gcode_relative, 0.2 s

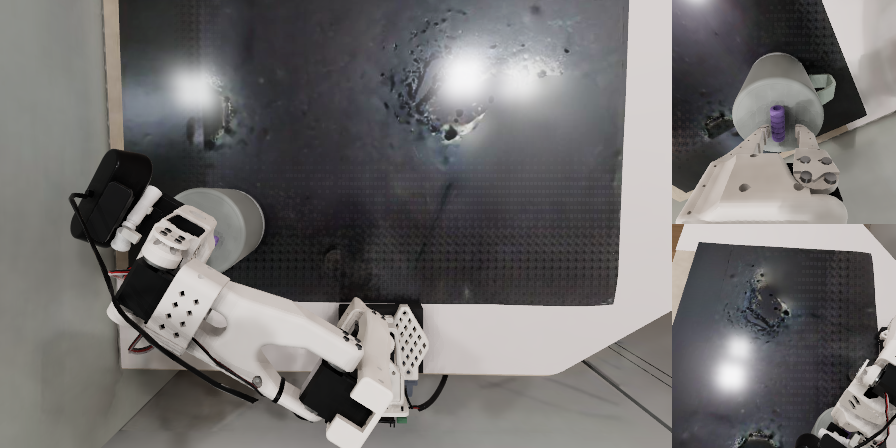R 114 187 118, 9 16 -98, -84 53 1, 23. Camera 163 21 544, -8 6 -100, -1 -100 -6

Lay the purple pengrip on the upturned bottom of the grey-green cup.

G91 G1 X5.1 Y-10.7 Z25.6 A1.1 B-0.7 C-2.6 S30.3
